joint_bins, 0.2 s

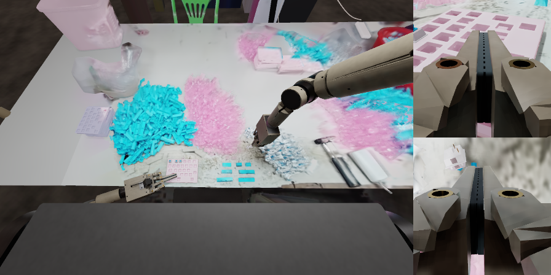R joints 25 100 104 76 -22 30 119, 406 -213 48, 0 0 -100, -100 -4 0, 0. L joints 86 56 -30 -93 15 -19 -23, 269 147 24, 36 -91 -20, -93 -37 0, 0. Base. Head 0 66. Camera 172 1 640, 41 0 -91, 0 -100 -1

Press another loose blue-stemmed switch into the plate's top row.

127 129 128 127 128 128 128 0 128 128 128 128 128 128 128 0 128 128 128 128 128
